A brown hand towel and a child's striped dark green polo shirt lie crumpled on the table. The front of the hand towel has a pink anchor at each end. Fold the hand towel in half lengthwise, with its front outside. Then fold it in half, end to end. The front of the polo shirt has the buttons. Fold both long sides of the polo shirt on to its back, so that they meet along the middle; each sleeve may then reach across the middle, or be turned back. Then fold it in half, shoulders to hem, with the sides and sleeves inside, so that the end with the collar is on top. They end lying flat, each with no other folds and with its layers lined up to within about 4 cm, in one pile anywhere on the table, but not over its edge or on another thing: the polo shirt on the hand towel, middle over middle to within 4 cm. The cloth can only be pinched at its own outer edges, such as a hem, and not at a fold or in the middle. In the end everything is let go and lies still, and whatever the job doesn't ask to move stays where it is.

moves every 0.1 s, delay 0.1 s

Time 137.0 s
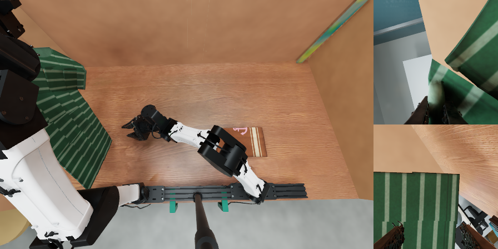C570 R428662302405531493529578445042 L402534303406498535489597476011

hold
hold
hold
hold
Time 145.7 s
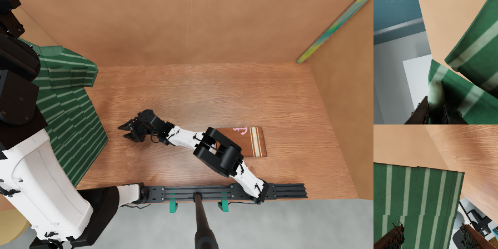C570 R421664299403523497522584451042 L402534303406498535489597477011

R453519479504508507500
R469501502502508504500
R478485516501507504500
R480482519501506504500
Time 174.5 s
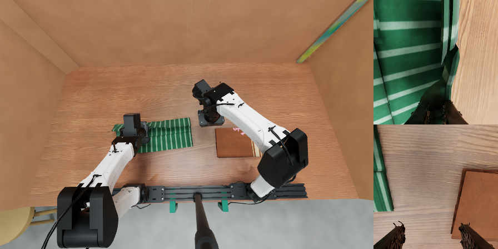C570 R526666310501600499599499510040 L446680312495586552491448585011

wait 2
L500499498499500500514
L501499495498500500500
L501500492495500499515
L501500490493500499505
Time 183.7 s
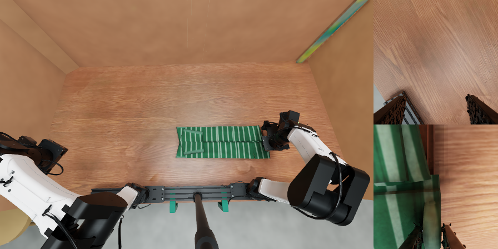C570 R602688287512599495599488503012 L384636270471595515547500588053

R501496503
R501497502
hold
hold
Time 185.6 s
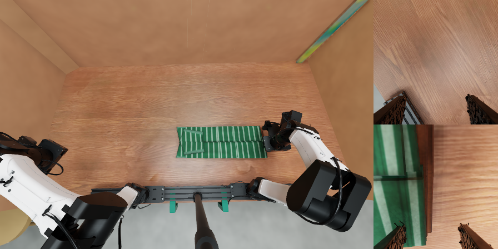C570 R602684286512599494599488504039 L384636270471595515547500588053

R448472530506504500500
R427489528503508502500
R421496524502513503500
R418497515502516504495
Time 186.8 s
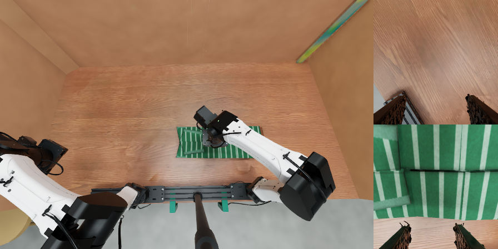C570 R528672290504600501600496495030 L384636270471595515547500588053

R415499486499516502500
R419516489498514501500
R423532491498512501500
R453530493498509499500
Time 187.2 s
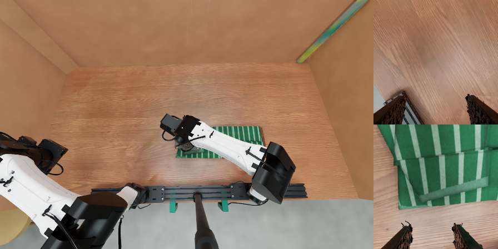C570 R500673286500600500599500486029 L384636270471595515547500588053

R477518496499507499500
R491504499500505500500
R492500501500504500500
R493501501
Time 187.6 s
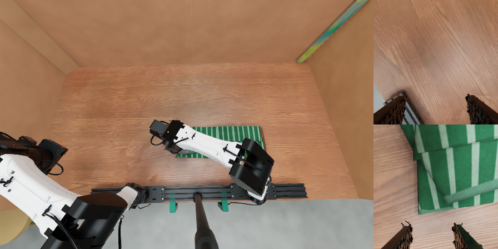C570 R493679284502600499598498481029 L384636270471595515547500588053

R493501501
R496504499
R498505498
R499503498
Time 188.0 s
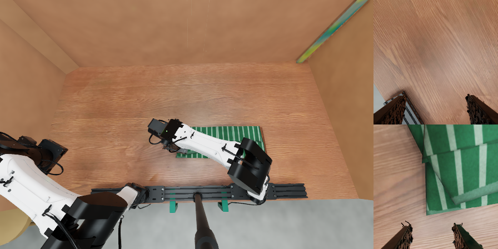C570 R491678285500600499598499479029 L384636270471595515547500588053

hold
hold
hold
hold
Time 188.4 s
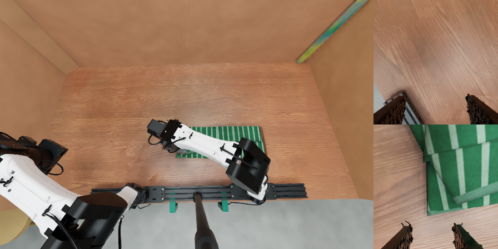C570 R490679285501600499598499479029 L384636270471595515547500588053

hold
R499516500500500500492
R497532500500502500492
R499540499500502499495
R508541494498502496500
R510533494498502496500
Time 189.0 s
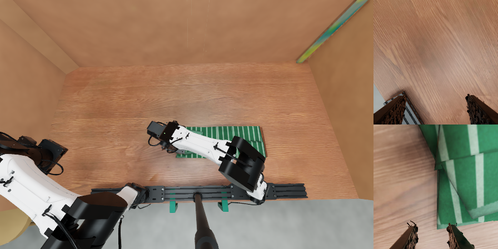C570 R488686286499600500597501478020 L384636270471595515547500588053

R508526496499501497500
R508518496
R509513496
R509509496499500498495
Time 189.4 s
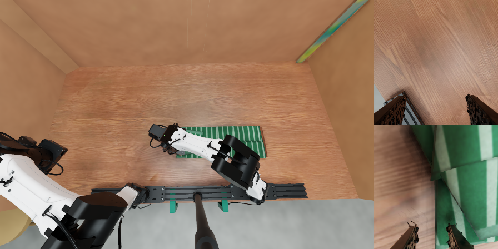C570 R488692286500600500597500477020 L384636270471595515547500588053

R508508497499500498495
R508507497
R507507497
R507507497
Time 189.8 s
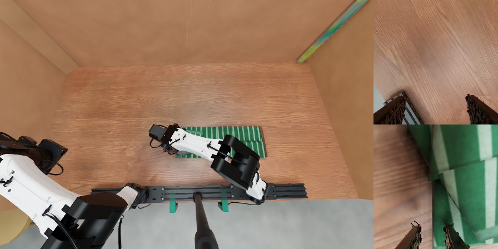C570 R488693286500600500597500477015 L384636270471595515547500588053

R507506497
R507506497499500498484
R507506497499500498484
R506506497499500499489
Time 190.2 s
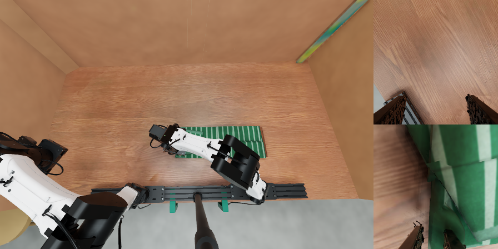C570 R488693286500600500597500477012 L384636270471595515547500588053

R506506497499500499489
R506506497499500499489
R506506497
R507506497
R506506497
R506506497
R506506497
R506506497
R506506497
R506506497
R506506497
R507506497
R515481497495498502490
R523457496490496507490
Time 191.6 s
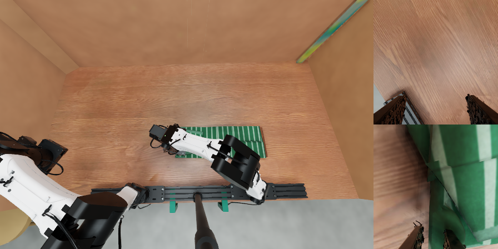C570 R488693286500600500597500477012 L384636270471595515547500588053

R530435496488493511490
R527419502490493518490
R531419502492491520490
R536426500493490520490
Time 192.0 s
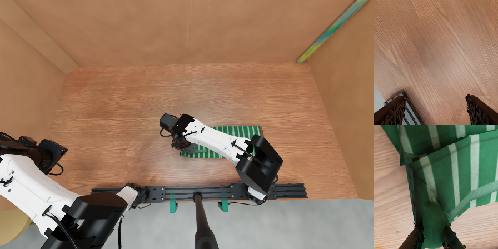C570 R500676285494599487598503478012 L384636270471595515547500588053

R543434499496490518490
R546438498498490518490
R553445497501490516490
R557451497504489515490
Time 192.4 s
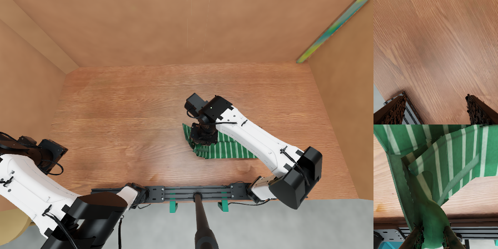C570 R516655286481596480597515480012 L384636270471595515547500588053

R562461498508488513490
R566469498511488511490
R569481498515487508490
R571489498518487506490
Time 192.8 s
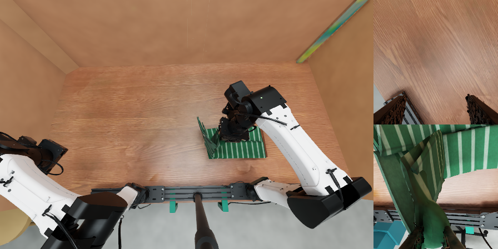C570 R539644287473595484595524483012 L384636270471595515547500588053

R571502496516485504490
R571510496513484502490
R566525495506482506490
R562534494501480510490
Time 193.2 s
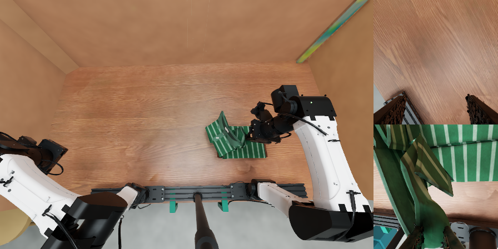C570 R564645287469595495595530488012 L384636270471595515547500588053

R555545494496480519490
R548549495495481526490
R542553497498485533490
R538554500501489536490
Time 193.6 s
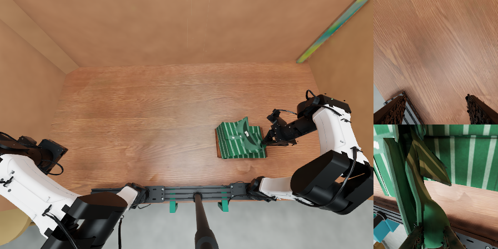C570 R584662285452585480588547490012 L384636270471595515547500588053

R524533504506492525490
R512511509511494513490
R505495511513496503490
R503493511510498501490
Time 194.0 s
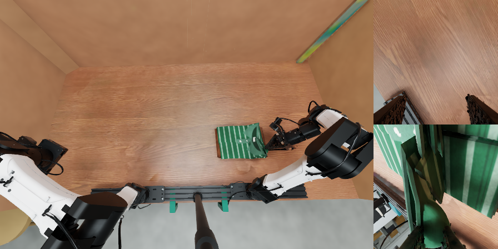C570 R591674283433569473573568492011 L384636270471595515547500588053

R502494508508499501490
R502494508507500500490
R502494506505500500490
R502495504504500500490
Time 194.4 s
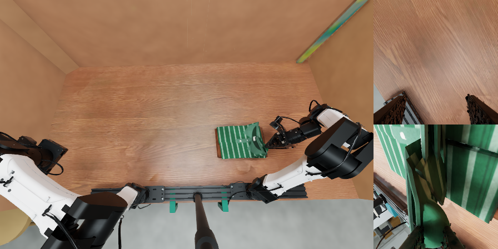C570 R591674285432569475572569497011 L384636270471595515547500588053

R501496502
R500497500
R500497500
R500498499
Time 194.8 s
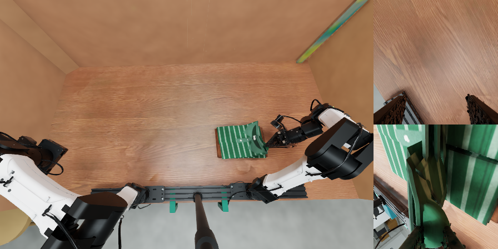C570 R592673286432570477572570499011 L384636270471595515547500588053

hold
hold
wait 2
R503500500500500499514
R505500501500500498500
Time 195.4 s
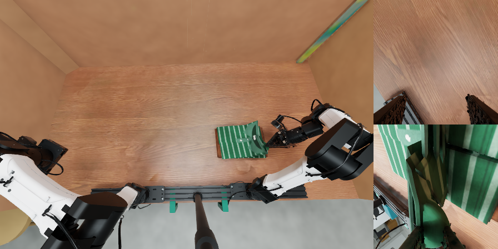C570 R592673286432570478572570499012 L384636270471595515547500588053

R509500501501500495514
R512501501501500492500
R518485501504501481512
R525470502507501471511
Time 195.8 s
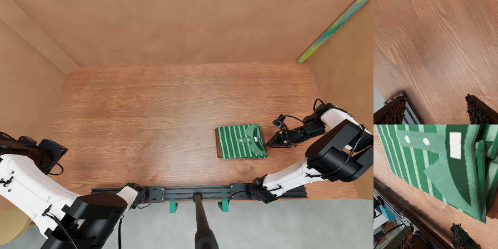C570 R594671286435573480575567500030 L384636270471595515547500588053

R537458498504513462512
R546456494501524459507
R554461488498539461507
R559465484498548464500
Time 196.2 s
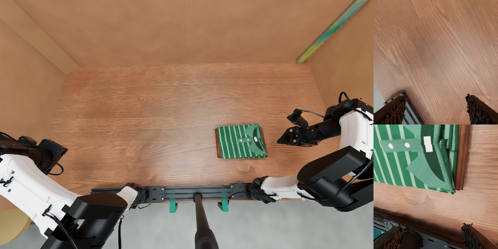C570 R604656286465594495594535495045 L384636270471595515547500588053

R560466482502554468506
R560464482506557470500
R559462482512558473506
R558461483517557475500
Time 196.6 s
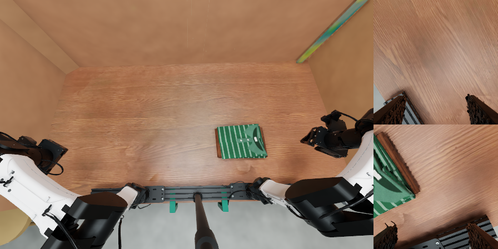C570 R622644281503599512585504448053 L384636270471595515547500588053

R539475487512541485500
R520490492505524494500
R510500497501512499500
R509502499500508499500
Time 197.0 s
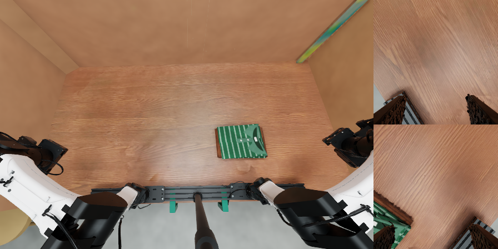C570 R632635278525595521561501421056 L384636270471595515547500588053

R509502500499506499500
R509502500499505499500
R507502500499503499500
R505502501
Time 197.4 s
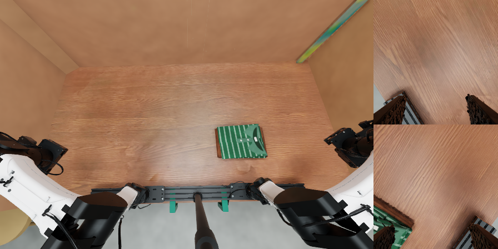C570 R633635278526594520557501418056 L384636270471595515547500588053

R503502500
R501501500
R501501501
hold
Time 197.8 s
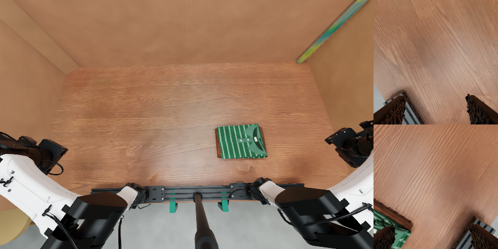C570 R634636278527595519556500417056 L384636270471595515547500588053

hold
hold
hold
hold
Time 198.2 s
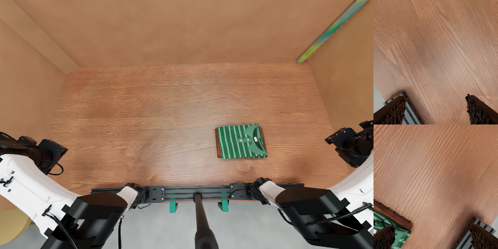C570 R634636278527595518556500417056 L384636270471595515547500588053

hold
hold
hold
hold
